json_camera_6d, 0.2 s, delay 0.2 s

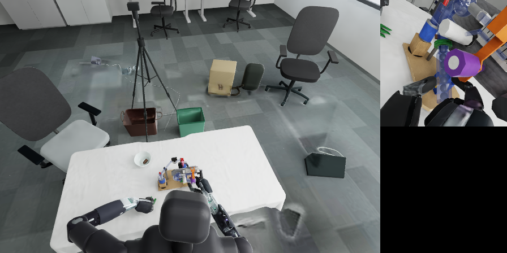R -2 334 1138, -84 -24 49, 30 -95 4, 24, tips 17 18 127, 21 72 146, 6 38 86, -11 34 83, -29 33 81. L -247 475 1123, 21 19 96, 92 30 -26, 32, tips -35 7 128, -34 71 145, -11 34 84, 6 36 82, 22 39 80. Camera 1186, 0 -63 -78
{"right": {"position": [-0.002, 0.334, 1.138], "rotation": [-0.454, -0.174, -0.874, 0.296, -0.954, 0.036], "gripper": 0.024, "thumb": [0.017, 0.018, 0.127], "index": [0.021, 0.072, 0.146], "middle": [0.006, 0.038, 0.086], "ring": [-0.011, 0.034, 0.083], "little": [-0.029, 0.033, 0.081]}, "left": {"position": [-0.247, 0.475, 1.123], "rotation": [0.338, -0.935, 0.110, 0.917, 0.301, -0.262], "gripper": 0.032, "thumb": [-0.035, 0.007, 0.128], "index": [-0.034, 0.071, 0.145], "middle": [-0.011, 0.034, 0.084], "ring": [0.006, 0.036, 0.082], "little": [0.022, 0.039, 0.080]}}

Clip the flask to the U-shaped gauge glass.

{"right": {"position": [-0.002, 0.334, 1.138], "rotation": [-0.455, -0.173, -0.874, 0.297, -0.954, 0.035], "gripper": 0.000, "thumb": [0.017, 0.018, 0.127], "index": [0.021, 0.072, 0.146], "middle": [0.006, 0.038, 0.086], "ring": [-0.011, 0.034, 0.083], "little": [-0.029, 0.033, 0.081]}, "left": {"position": [-0.246, 0.477, 1.126], "rotation": [0.330, -0.938, 0.101, 0.920, 0.296, -0.258], "gripper": 0.000, "thumb": [-0.034, 0.015, 0.128], "index": [-0.032, 0.064, 0.144], "middle": [-0.011, 0.034, 0.084], "ring": [0.006, 0.036, 0.082], "little": [0.022, 0.039, 0.080]}}
